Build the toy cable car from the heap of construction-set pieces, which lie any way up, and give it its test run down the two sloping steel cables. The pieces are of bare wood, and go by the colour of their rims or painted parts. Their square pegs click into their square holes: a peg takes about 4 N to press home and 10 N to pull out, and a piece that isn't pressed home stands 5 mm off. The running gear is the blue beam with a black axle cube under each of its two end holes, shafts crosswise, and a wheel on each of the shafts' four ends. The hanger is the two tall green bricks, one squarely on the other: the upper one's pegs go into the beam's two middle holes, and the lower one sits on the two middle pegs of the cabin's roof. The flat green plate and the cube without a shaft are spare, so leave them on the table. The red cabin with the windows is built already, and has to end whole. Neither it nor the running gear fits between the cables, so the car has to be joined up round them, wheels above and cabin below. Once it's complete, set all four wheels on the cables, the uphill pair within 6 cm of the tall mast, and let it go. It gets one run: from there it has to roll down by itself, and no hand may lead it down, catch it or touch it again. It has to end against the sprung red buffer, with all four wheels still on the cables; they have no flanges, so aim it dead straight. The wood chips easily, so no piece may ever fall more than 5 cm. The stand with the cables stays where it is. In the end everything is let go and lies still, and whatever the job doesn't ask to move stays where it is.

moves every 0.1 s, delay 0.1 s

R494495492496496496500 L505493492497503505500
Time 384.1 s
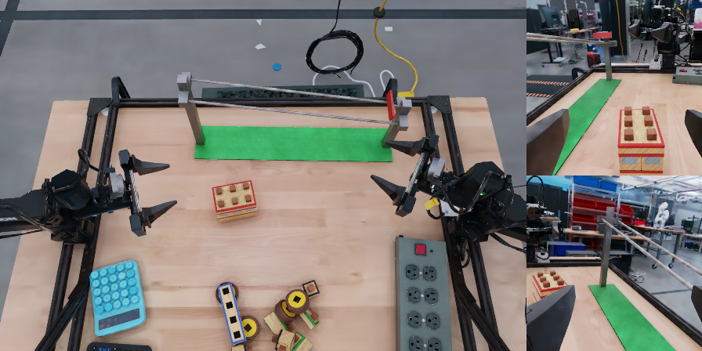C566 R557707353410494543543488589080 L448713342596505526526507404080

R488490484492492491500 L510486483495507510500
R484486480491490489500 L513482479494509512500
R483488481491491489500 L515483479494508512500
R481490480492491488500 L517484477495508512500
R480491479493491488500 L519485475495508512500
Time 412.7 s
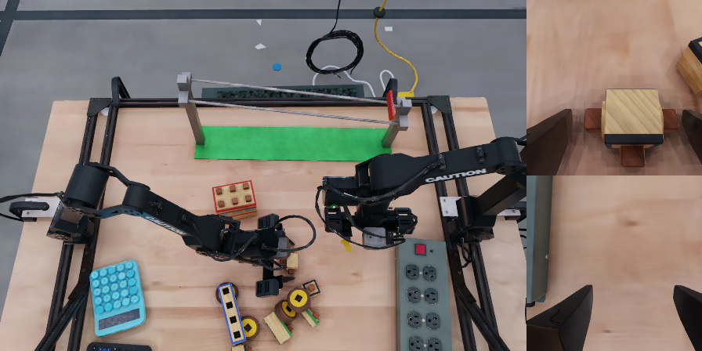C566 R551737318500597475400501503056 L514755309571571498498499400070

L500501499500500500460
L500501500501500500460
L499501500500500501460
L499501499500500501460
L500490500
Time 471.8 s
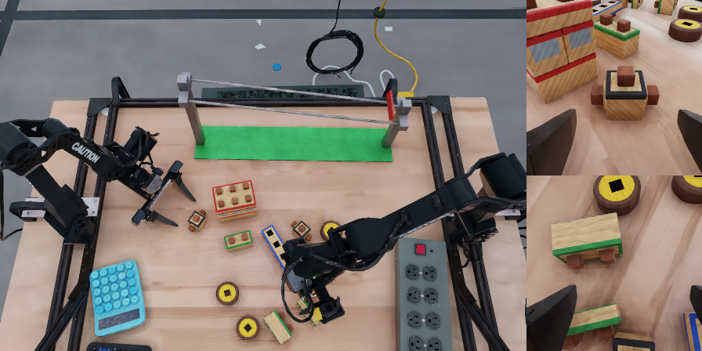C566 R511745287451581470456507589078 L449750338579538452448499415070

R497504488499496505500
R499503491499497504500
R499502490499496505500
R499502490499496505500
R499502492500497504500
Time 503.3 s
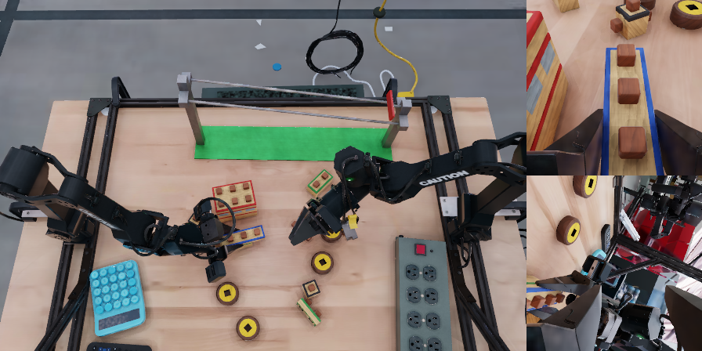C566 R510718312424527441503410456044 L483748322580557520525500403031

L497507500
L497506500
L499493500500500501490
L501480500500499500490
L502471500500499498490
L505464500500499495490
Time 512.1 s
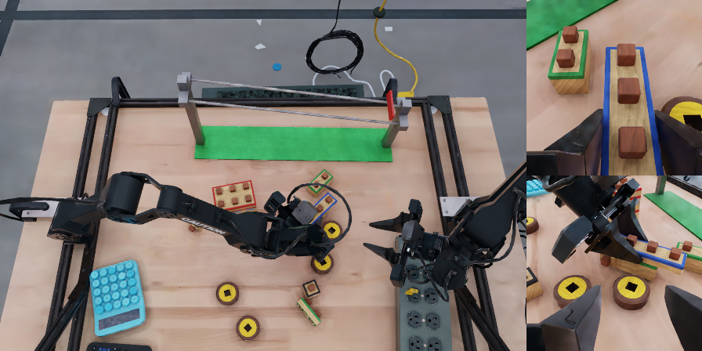C566 R552731319415540534536498593044 L528746337558559556569501428031

L501477501
L501492501
hold
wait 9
R489492495500502500500 L492498510500504505490
R477483490500504500500 L485496521500508511490
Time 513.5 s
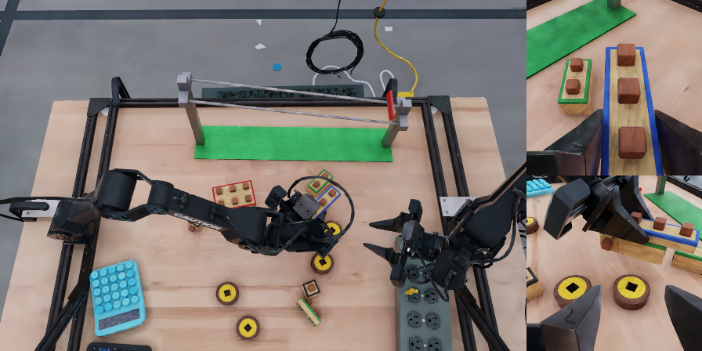C566 R552731319415540534536498593044 L528738338559558557569500428031

R478484491500504500500 L486496521500508511490
R477487492500504500500 L485496518499508510490
R473487491500505500500 L481497517499510511490
R475488492499504500500 L482496518499508510490
R474491493500504500500 L481496516499509509490
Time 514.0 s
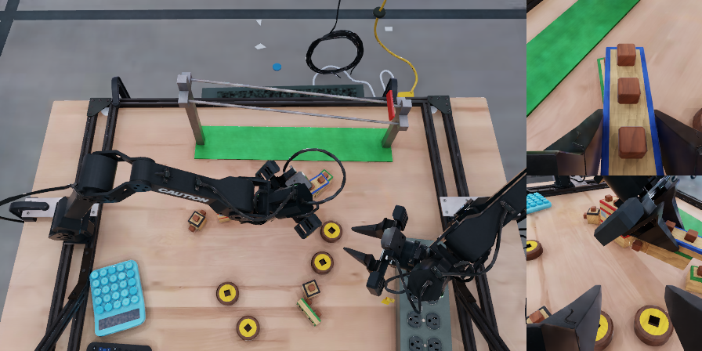C566 R540723314418540540543498590044 L520736347555569547556511418031

R469492494500505500500 L478495514498510509490
R472492495500504501500 L481496513498509508490
R472496495500504500500 L480497512498509507490
R467498495500504500500 L476496511498511507490
R470498497499504500500 L478496511498510507490
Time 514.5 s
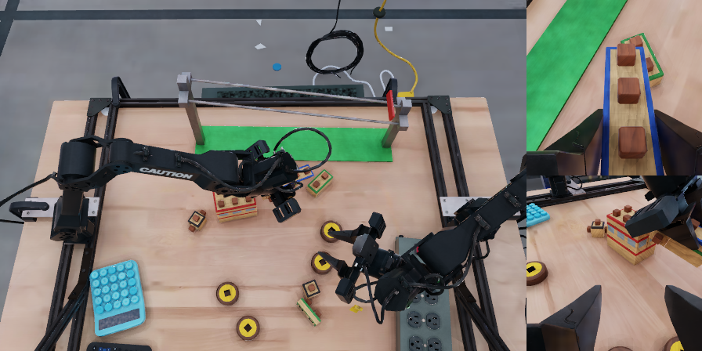C566 R525721311421540546549498587044 L510733354551578535541514410031

R470500499499504500500 L478496508497510506490
R466502499500504500500 L475496507497510506490
R468503500500504501500 L476497506497510506490
R469506501500504501500 L476496505497510505490
R466508502500504500500 L475495503497511504490
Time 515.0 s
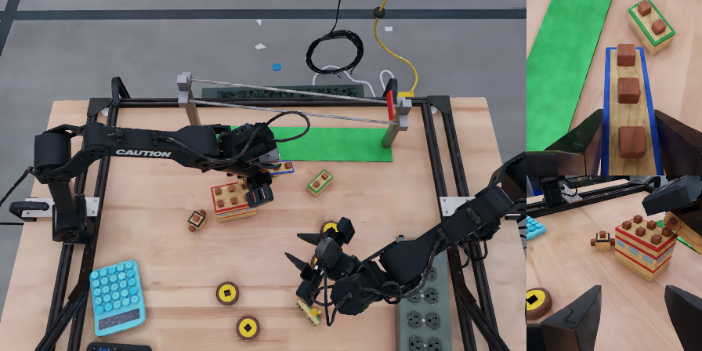C566 R508722311424540552556499583044 L498730358548585521522511403031

R467508504500504500500 L475497502497510504490
R468509506500504500500 L476496501496510502490
R468512508500504500500 L475495499496511501490
R468513509500504500500 L475495500496511502490
R469514509500504501500 L476494498496510501490
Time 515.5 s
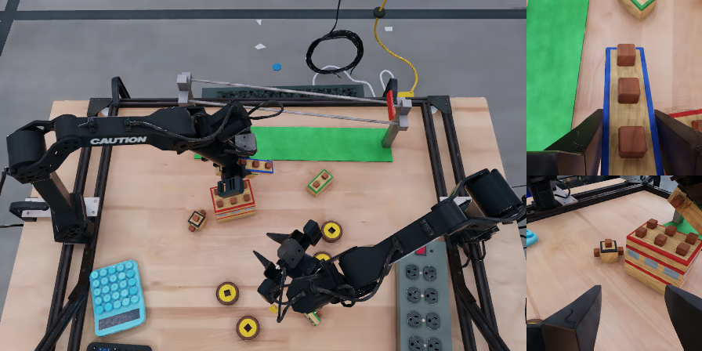C566 R493727314428540556561499579044 L487728359548588508506506400031

R470517511500504501500 L476494497496509500490
R470518512500505500500 L476495496496510499490
R481510507 L485498497498506500490
R483512509500502500500 L486496497498506499490
R479518512500503501500 L482495495497507499490
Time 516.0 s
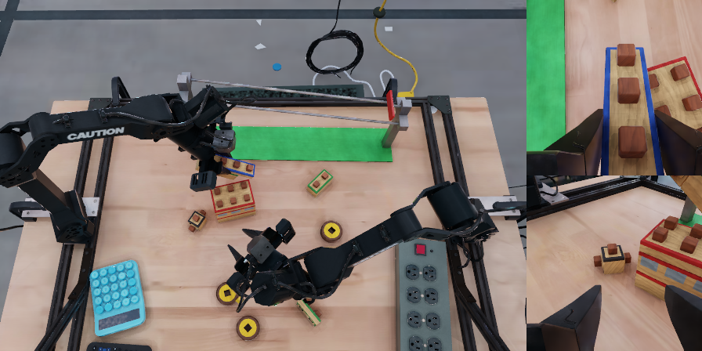C566 R479735319432540561566499575044 L476725357548587495491499400031

R474522517500504501500 L478494494496509498490
R483514511 L485496495497506499490
R493505504 L482494492497508497490
L474492489496511494490
L469499486495514492490
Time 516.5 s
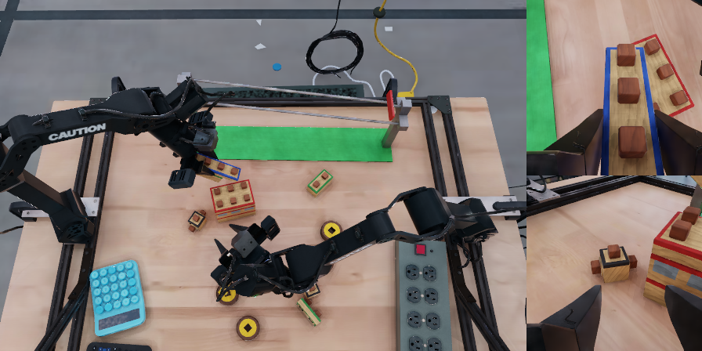C566 R472741324434539564569499572044 L467722354551585484478494403031

L470508485494513491490
L474516485495512489490
L476521485496511488490
L484516489497507491490
L486514489498506492490
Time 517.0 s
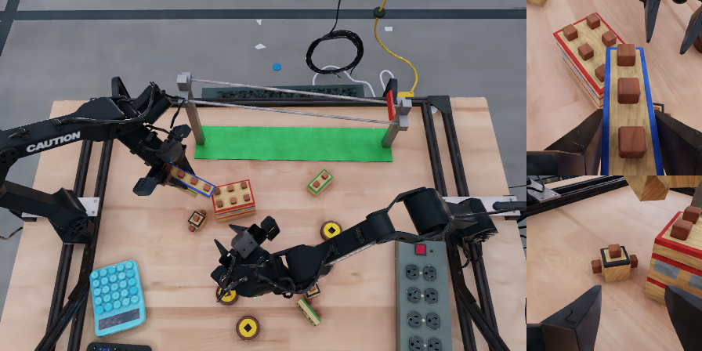C566 R472741323434539563569499573044 L454726347560572466458492410031

L486512489499505491490
L486513488499506491490
L490510491499504493490
L493509493499503494490
L495509495499501496490
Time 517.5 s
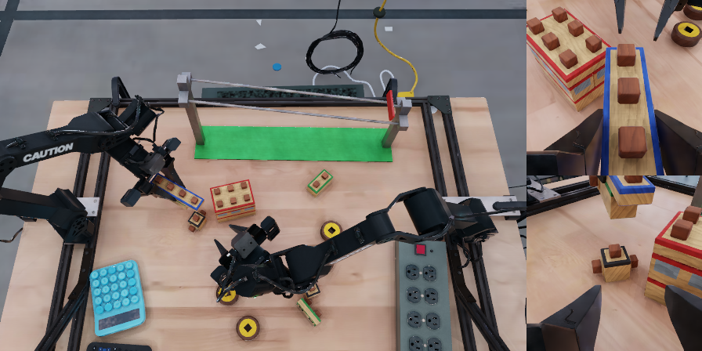C566 R472741323434539563569499573044 L448732342567562459450496413031

L496508496499501497490
L497506497
L497505497500501498490
L498505498
L498504498500501498490
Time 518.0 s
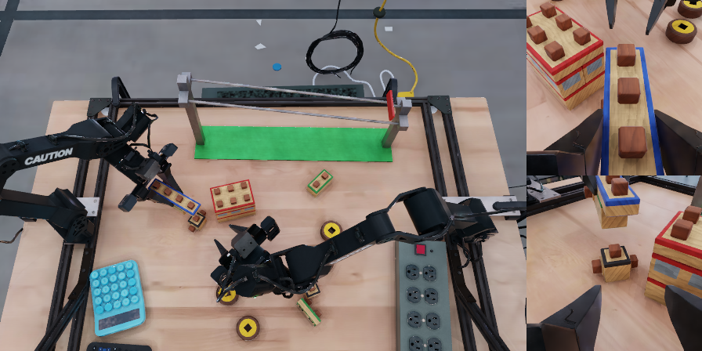C566 R472741323434539563569499573044 L446735341569559458449498414031

L498504498
L498505498
L499503498
hold
hold
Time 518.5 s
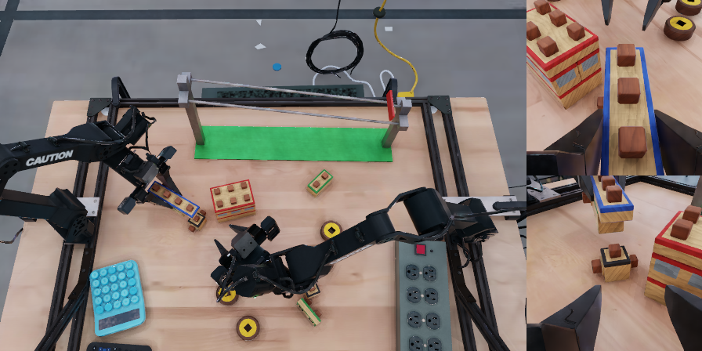C566 R472741323434539563569499573044 L446736340569558457448499415031

hold
hold
L500503500500500499490
L500507500
L501513501
L502519501
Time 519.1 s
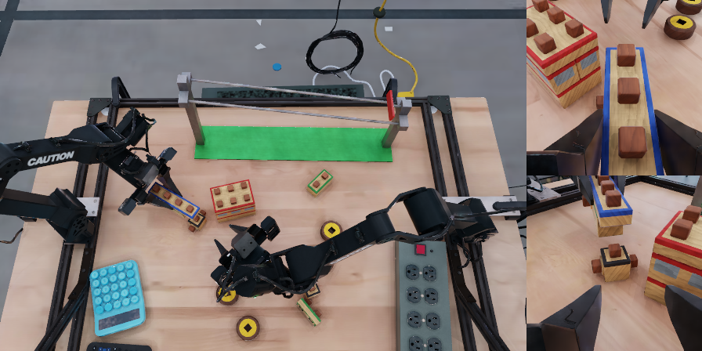C566 R472741323434539563569499573044 L446738340570557457448499414031

L502517499
L502513498
L502508499
L502505499
L502504499
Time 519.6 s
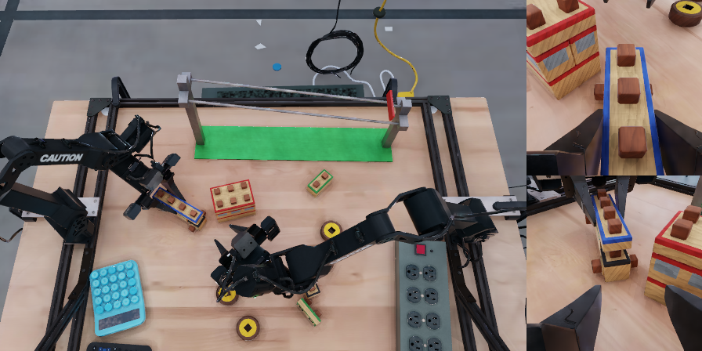C566 R472741323434539563569499573044 L447745340570557457448500415031

L501506499
L500507500
L499507501
L498507501500500501490
L497508501500499502490
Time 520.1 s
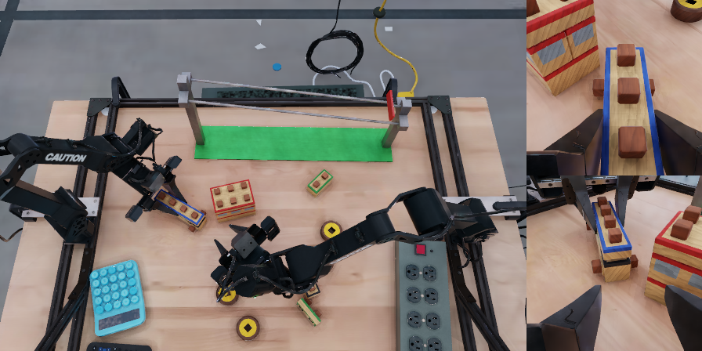C566 R472741323434539563569499573044 L447747339570557457448500415031

L497509501501499503490
L496509502502499504490
L497506501501499503490
L498505501
L499493500500500501490
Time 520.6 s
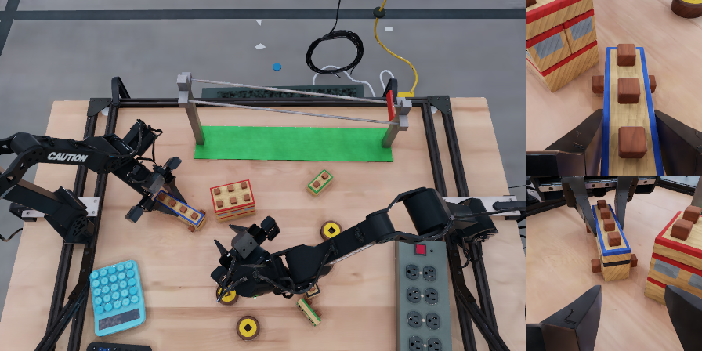C566 R472741323434539563569499573044 L447748339570557457448500415031

L500481500499500500490
L502472500499500498490
L502468497499501497490
L501481498
L500493499
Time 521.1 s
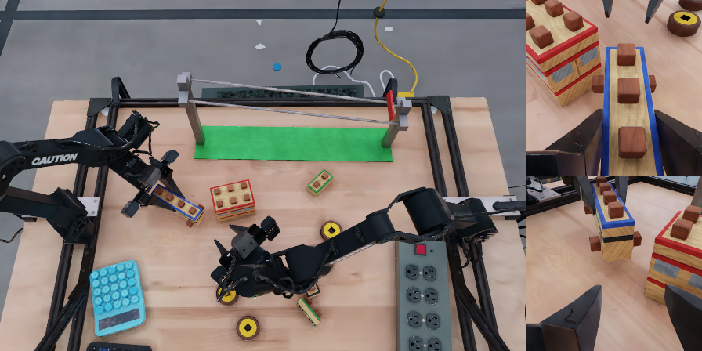C566 R472741323434539563569499573044 L447739340570557457448500414031

hold
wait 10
R506493488499500499500 L504497495495500503490
R512486476 L509495489491501506490
R514483468 L511493486488501507490
R515482470 L512492486489501507490
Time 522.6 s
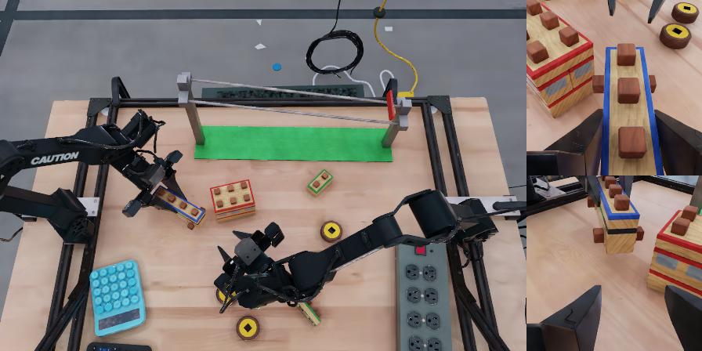C566 R475738317434541563569499573044 L449737337567557452448491415031

R517481473 L512492487490501507490
R518480473 L512492486491501507490
R511489484 L507495492494500504490
R515488487 L512491493496500502490
R523487487 L520486493496501502490
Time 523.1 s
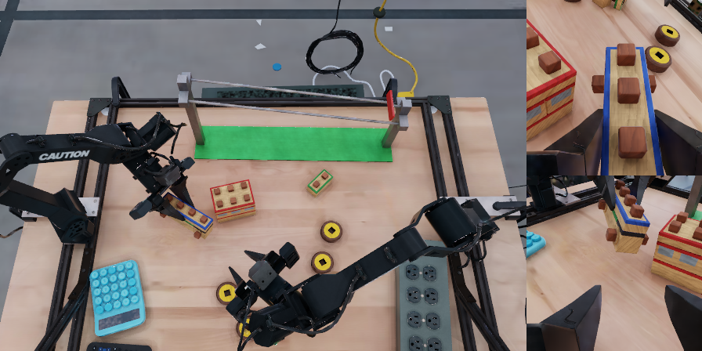C566 R483730306434540563569499573044 L455733331561556443449473418031

R525484484 L523483493496501502490
R529489492 L524483492496500502490
R534491500500499500500 L526481490497500501490
R536495502 L526480489496500501490
R535496504 L525480488496500501490
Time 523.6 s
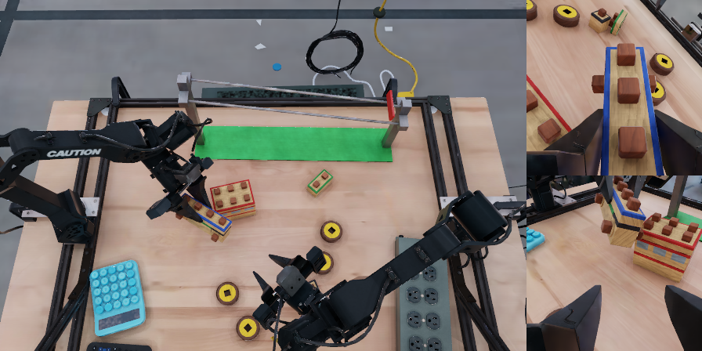C566 R498723302433540563568499573044 L468724327559554439449466421031

R536497505500500499500 L525479486496500501490
R537498507 L525478484496500500490
R536498509 L524482487497499501490
R536501511 L523486489498498502490
R536501511500499500500 L523488490498498502490
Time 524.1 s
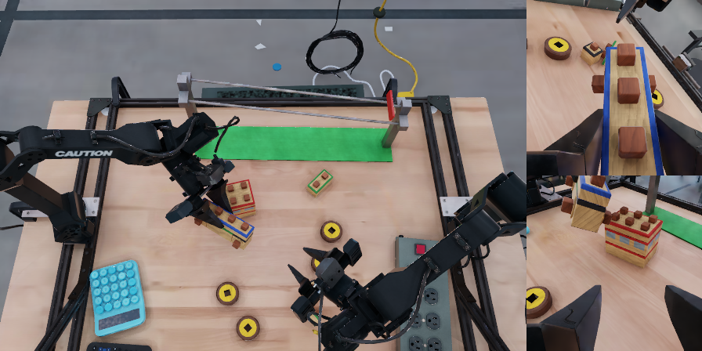C566 R515722305434541563568498573044 L479716321558552437451461422031

R522500507 L514493494
R522502508 L514501503502496502490
R528502513 L518507509504492504490
R535504515501499500500 L522508511505490505490
R521502509 L513505507503494503490
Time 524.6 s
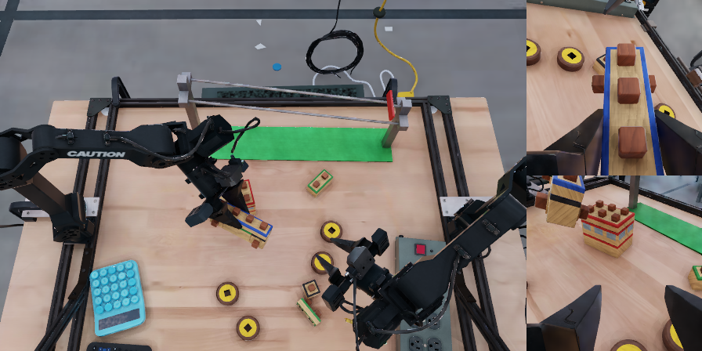C566 R531722311433541562568499574044 L489716321561557445461461417031

R516505514 L514506510504494503490
R519507523499500499500 L519508514505491503490
R522510527 L521509515506489504490
R518511527499500498500 L520509515505489504490
R515512530 L521508515505489503490
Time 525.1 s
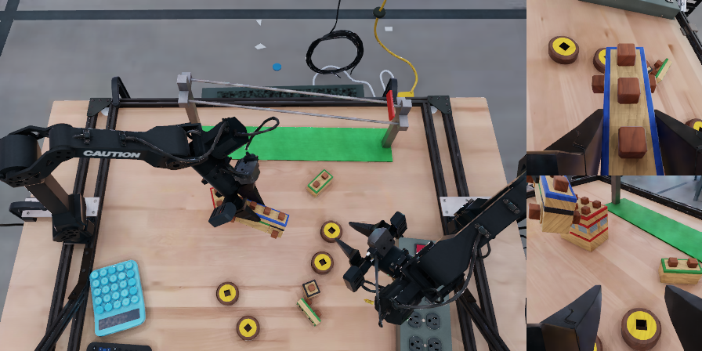C566 R539725320433541562568499574044 L496719327564564457474466410031

R514513531499501499500 L520508515505488503490
R516513530 L520508516506488502490
R517514530 L520508516506488502490
R516513526 L519508515505489502490
R517515525501499500500 L519507515505488502490
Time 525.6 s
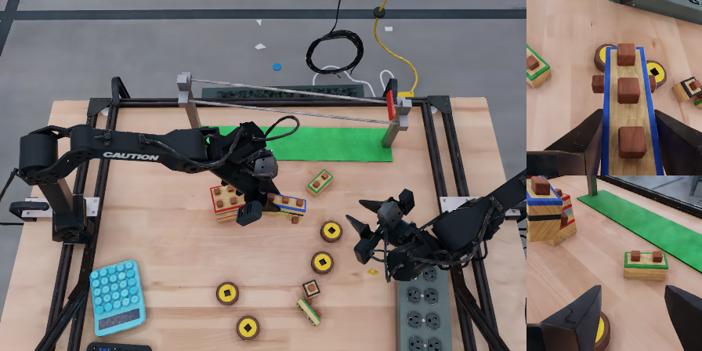C566 R547731335434543562568499573044 L506724335567571477494474404031

R519516525502498501500 L520507517505486501490
R517514522503498502500 L517505515505488501490
R509507511 L518507517505487501490
R502502503 L522507519506484500490
L523508521507481499490
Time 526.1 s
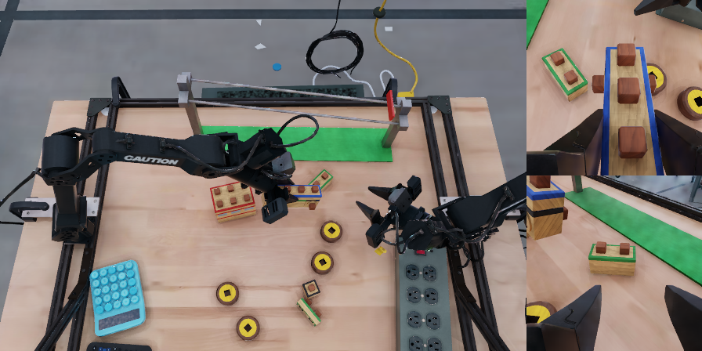C566 R554737344432540562567498575044 L516728342568573498515484403031

L522506521507481498490
L520505520507482498490
L519505520507481497490
L518504518507481496490
L515504516506483496490
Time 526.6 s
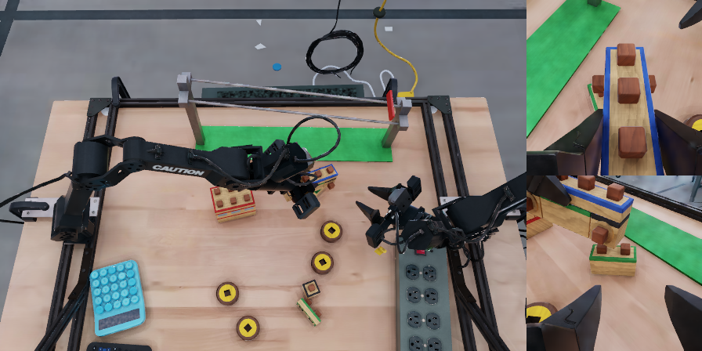C566 R554737344432540561566498575044 L526731353566569530545495411031

L509502510504489497490
L508500509504490496490
L508501508504489496490
L508500509504489496490
L504501506502493498490
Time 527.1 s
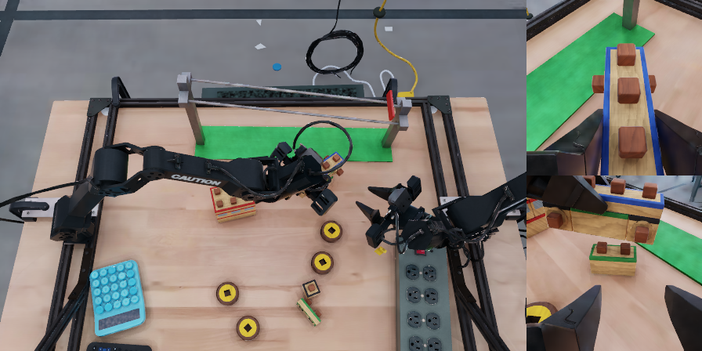C566 R554737344432540561566498575044 L531732358561562549563499422031

L503503502501496499490
L502505502501497499490
L501506502502497499490
L501504502
L501505501501498499490
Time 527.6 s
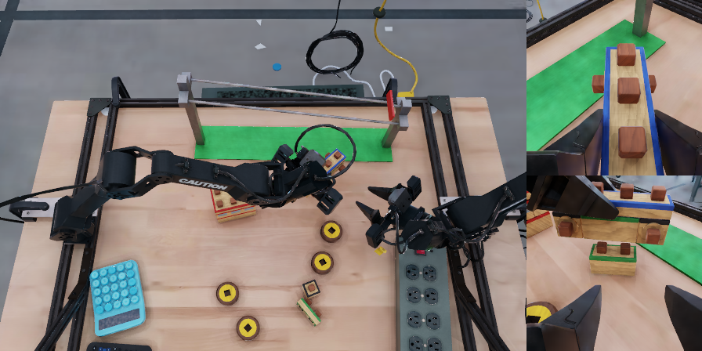C566 R554737344432540561566498575044 L533734359560559555568500427031

L502506502501497499490
L501504501
hold
hold
hold
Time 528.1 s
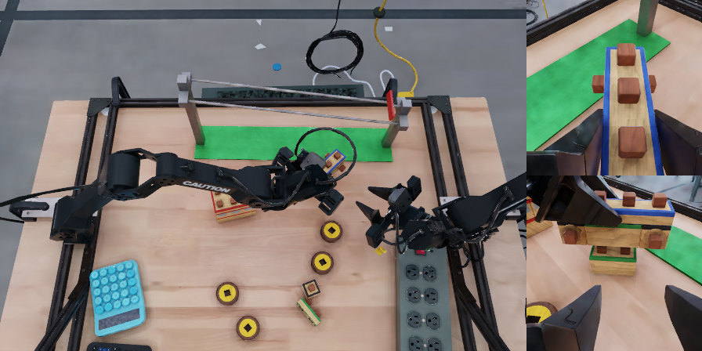C566 R554737344432540561566498575044 L533736360559558557570500429031

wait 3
L500502500
L501503498
L500504499
hold
L500501500
L500501501
L500504500
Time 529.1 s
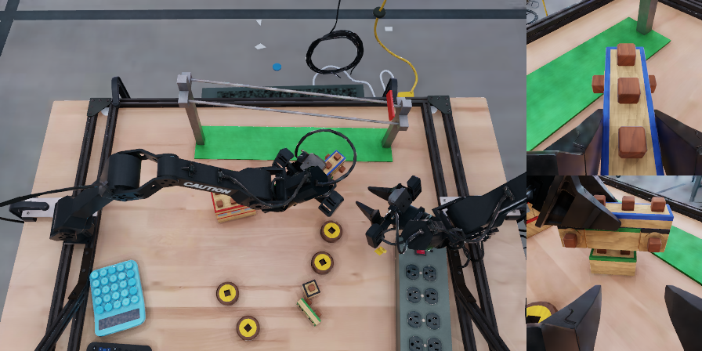C566 R554737344432540561566498575044 L533737360559558557570500429031

L500506500
L500507499
L500509499
L499512499499501502490
L497515498499502504490
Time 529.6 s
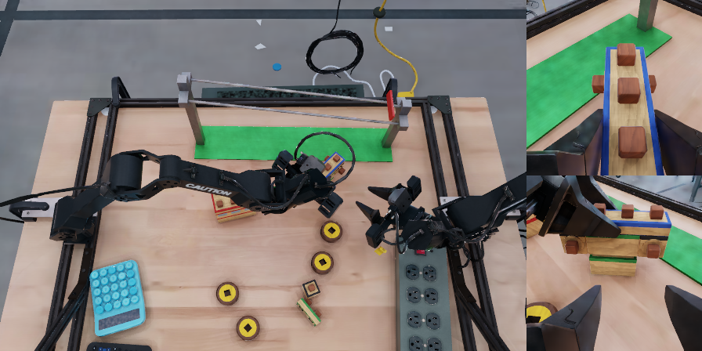C566 R554737344432540561566498575044 L533739360559557557570499429031

L496518496498502505490
L495522496498502505490
L497517497499501504490
L496514497499501504490
L497513498499501503490
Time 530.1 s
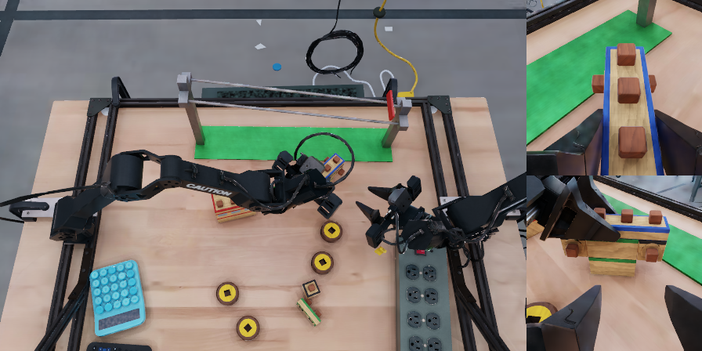C566 R554737344432540561566498575044 L533740360559558557569500428031

L496514498499501503490
L498502499499500502490
L499491500500500501490
L500485500500500501490
L501478501501500499490
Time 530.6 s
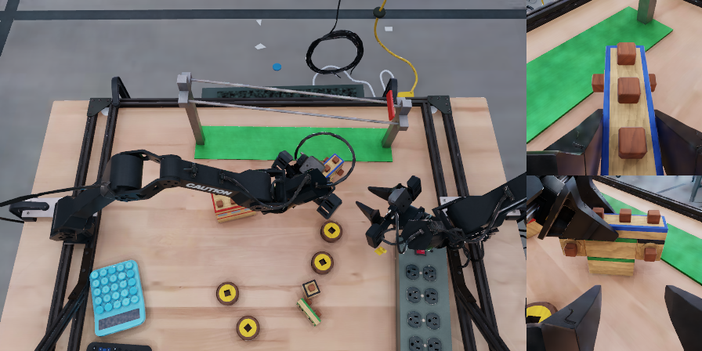C566 R554737344432540561566498575044 L532740359558560556569501428031

L502473502501499497490
L501470502501499496490
L500482501
L500493500
hold
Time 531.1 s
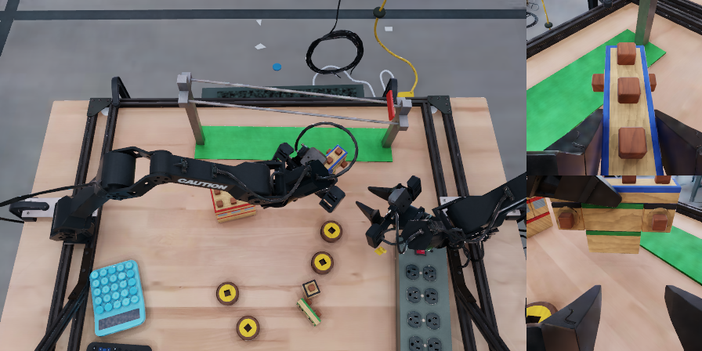C566 R554737344432540561566498575044 L533730360559557557570499428031

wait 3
R495501496497500496500 L487492504500498500490
R491502492495499493500 L475485507500497500490
R488502491493498492500 L468481508500496501490
R491502494495498495500 L479487506
R492501495496499495508 L479489505500498500490
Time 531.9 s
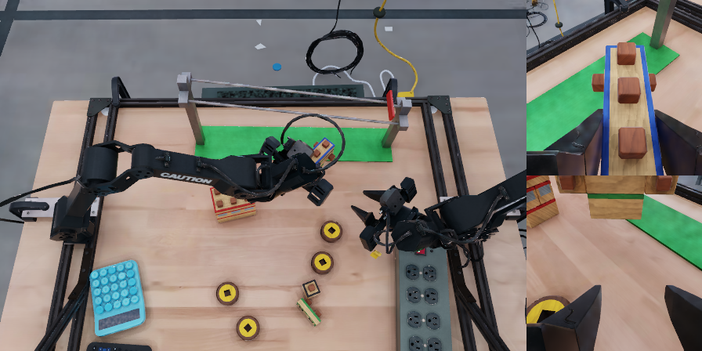C566 R550738342435549557565498576044 L524725362556558559573500431031

R491503493495499493508 L472488506500497500490
R489503491493499492505 L466486506500496500490
R493503494495499495500 L477490504
R494502494495500495500 L477492504500498500490
R493504493494500493500 L470493505500497500490
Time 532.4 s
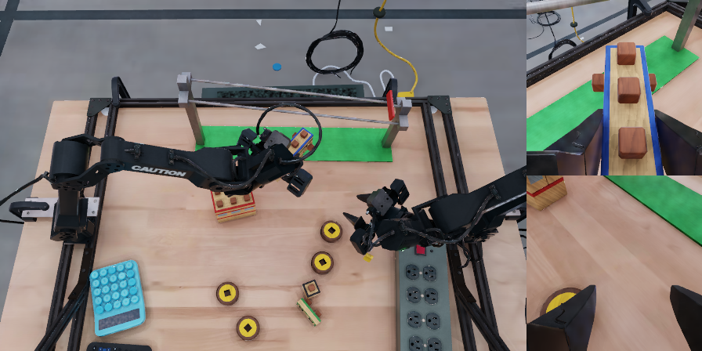C566 R546739338440561552564498577051 L512719365553558562576500435031

R491503491492500492500 L464490506500496500490
R494503495495500494500 L476493504
R495503495494501494508 L475495503500498500490
R494504493493501493508 L469496503500497500490
R494505492492501491505 L463496504500496500490
